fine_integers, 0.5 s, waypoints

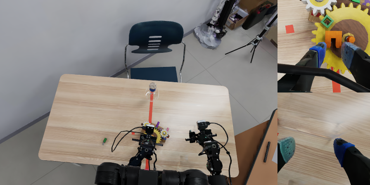R 299 -251 151, 62 16 -77, 24 -97 0, 50. L 250 8 108, 54 -6 -84, -10 -99 0, 21. Camera -28 50 1249, 44 3 -90, 9 -100 1
29921,-25138,15072,-28517,-3499,-10371,4981,24998,774,10819,29796,-1525,8731,2124

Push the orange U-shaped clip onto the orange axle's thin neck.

30009,-25093,15143,-28512,-3442,-10350,5032,24887,-877,10874,29747,-1597,8716,0
